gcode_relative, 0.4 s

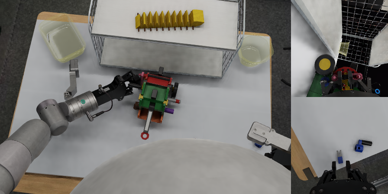R 270 -283 72, 9 25 -96, 94 -34 1, 21. L 457 104 75, 58 -78 -22, 30 -4 95, 13. Camera 96 34 1021, 32 4 -95, 11 -99 0

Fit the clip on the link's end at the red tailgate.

T1 G91 G1 X-0.3 Y-0.3 Z-3.3 A0.4 B-0.1 C-1.6 S20.8
T2 G91 G1 X0.0 Y0.0 Z0.0 A0.0 B0.0 C0.0 S0.0
